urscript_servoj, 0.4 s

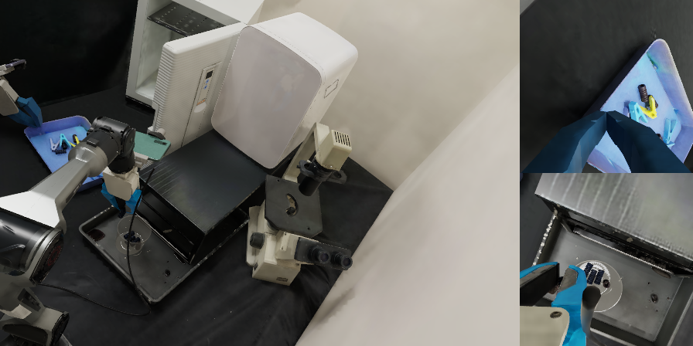R joints 27 80 -68 -5 62 140, 299 -160 120, 26 9 -96, 39 -92 2, 11. L joints 29 87 -48 -43 55 146, 329 276 47, 46 -37 -81, 53 -61 59, 0. Camera -109 -565 900, 71 23 -67, 57 -75 35
servoj([0.4754, 1.3916, -1.1840, -0.0793, 1.0858, 2.4412]) # right
rq_move(237) # right
servoj([0.5103, 1.5180, -0.8372, -0.7520, 0.9531, 2.5451]) # left
rq_move(255) # left

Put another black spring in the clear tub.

servoj([0.3121, 1.5009, -1.1164, -0.0495, 1.0387, 2.4479]) # right
rq_move(255) # right
servoj([0.5039, 1.5140, -0.8327, -0.7337, 0.9411, 2.5335]) # left
